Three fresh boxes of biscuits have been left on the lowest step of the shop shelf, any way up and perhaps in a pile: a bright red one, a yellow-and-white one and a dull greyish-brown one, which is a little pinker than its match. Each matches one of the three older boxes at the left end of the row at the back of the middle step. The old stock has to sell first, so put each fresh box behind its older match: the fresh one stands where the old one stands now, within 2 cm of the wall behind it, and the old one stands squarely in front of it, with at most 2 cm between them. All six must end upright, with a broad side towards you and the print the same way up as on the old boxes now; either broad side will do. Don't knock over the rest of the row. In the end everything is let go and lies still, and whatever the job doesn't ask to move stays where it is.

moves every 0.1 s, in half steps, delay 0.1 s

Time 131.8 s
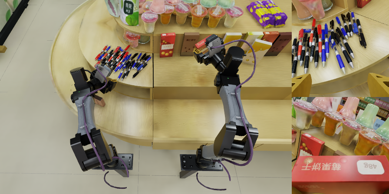C560 R567641407466505594587465534073 L452675385546543578579520443061

R608532580463558539490 L428542505448432472500
R584560576465554537490 L424548506450430472500
R566572577469554534490 L424554508450428472500
R563558585476548528490 L422558506450426472500
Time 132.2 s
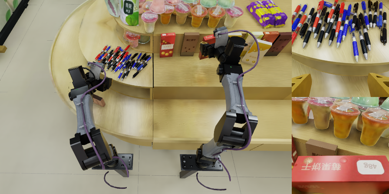C560 R579649418486522597598487517073 L443678386526556579595500469061

R553536592484542523490 L422554506452426474500
R555504586497532514490 L420554504456424475500
R554488574505524508490 L418554502458422477500
R544480547508518503490 L416558500460420479500
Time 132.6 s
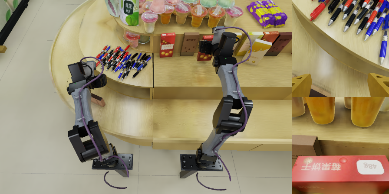C560 R582659430497534594600498504073 L433684388507569572599485505061

R536476531508514501490 L414558501461418483500
R534474519510514501490 L410560501463418485500
R532472520510512501490 L408560499465416487500
R532472520510512501490 L401564495467416490500
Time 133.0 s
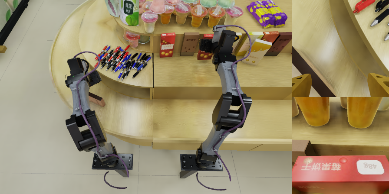C560 R584660432499535594600499502073 L422690390490580559588480543061

R532472520510512501490 L397566494467414492500
R532472520510512501490 L401572492470420496500
R532474520510512501490 L405578491472424500500
R532474520510512501490 L435582485478442500500
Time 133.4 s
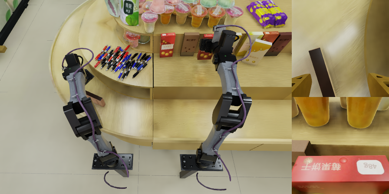C560 R584660432499535594600499502073 L408697392473587541564484575061

R532474520512512499490 L459578483482460501500
R532472520512512499490 L477556484488476501500
R532472520512512499490 L483542487490486503500
R530472520512512499490 L487540491490492501500
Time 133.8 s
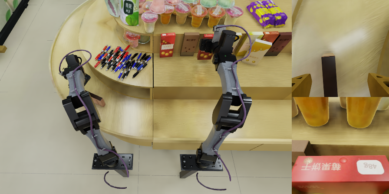C560 R584660432499535594600499501073 L403703392467589531548488587061

R530474520512512499490 L489540491490494501500
R530472520512510499490 L489540493490496501500
R530474520510510501490 L491540493490496501500
R530472520512510501490 L491540493490496501500
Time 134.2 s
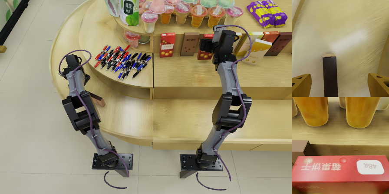C560 R584660432499535594600499501073 L403703392466589530547488587061

R530472520512510501490 L491540493490496501500
R530472520512510501490 L491540493488498501500
R530472520512510501490 L491540493488498501500
R530472520512510499490 L491540493488498501500
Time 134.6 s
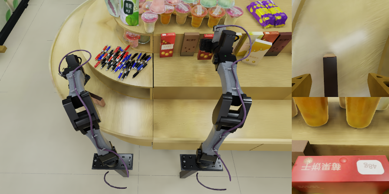C560 R584660433499535594600499501073 L403703392466589530546488588061

R523474518510510499490 L491540493490498501500
R519478515510508499490 L491540493490498501500
R517478511510506499490 L493540492490498501500
R515480511508506499490 L493540492490498501500
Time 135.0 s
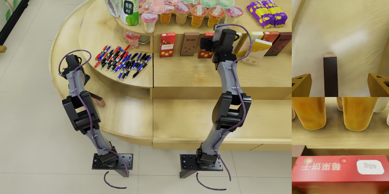C560 R585659434501535594600500499073 L402703391466589530546488588061

R515480511508504499490 L491540493490498501500
R515480511508504499490 L491540493490498501500
R515482509508504499490 L492540495490498501500
R513484509508504499490 L492540495490498501500
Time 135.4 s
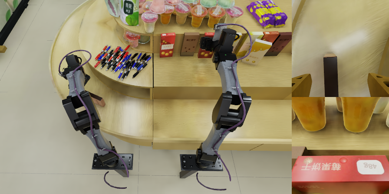C560 R585659434501534594600500499073 L402703391466589530546488588061

R515486509508504499490 L491538493490498501500
R515486509508504499490 L492538495490498501500
R513486509508504499490 L492538495490498501500
R515486509508504499490 L492540495490498501500
R515486509508504499490 L492538495490498501500
R513486509508504499490 L492538495490498501500
R515486509508504499490 L491538493490498501500
R515484509508504499490 L492538495490498501500
R515486509508504499490 L492538495490498501500
R515484509508504499490 L491538493490498501500
R515486509508504499490 L492538495490498501500
R520488531508504497490 L492538495490498501500
R526492552510506497490 L492538495490498501500
R529506564508506499490 L492538495490498501500
R527520560504506500490 L492538495490498501500
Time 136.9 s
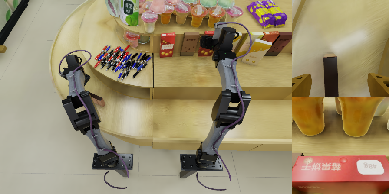C560 R585659438501533594600500499073 L402703391466589530546488588061

R525526540502506500490 L494534494492498501500
R522522526502506500490 L496524494494500500500
R521514514502506500490 L496510496
R519510511 L496500500
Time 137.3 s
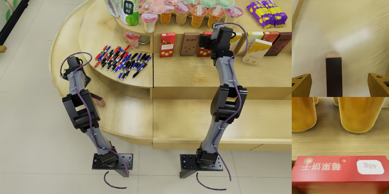C560 R586666443501536593600500499073 L402708391466590526546492589061

R519506509 L496500500
R519506509504506500490 L496502498
R515506509
R511506509
R511506509502504498522
R511506509502504498522
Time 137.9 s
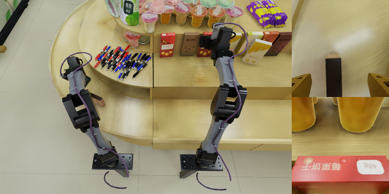C560 R586666444501536593600500499074 L402708391466590526546492589061

R513506509502504500517
R513508509
R513506509
R513506509
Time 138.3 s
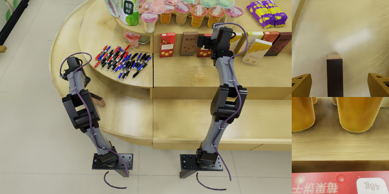C560 R587666444502536593600500498093 L402708391466590526545492589061

R513508509
R513506509
R510488503
R510470497
R510440495
R509418491
R507414487
R507434485494504500500
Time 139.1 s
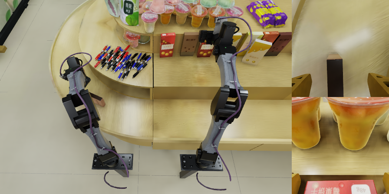C560 R587653443502531595600499498093 L402708391466590526546492589061

R505482463486504501500
R504520444482504501500
R496546422482504503500
R485524403492504501500
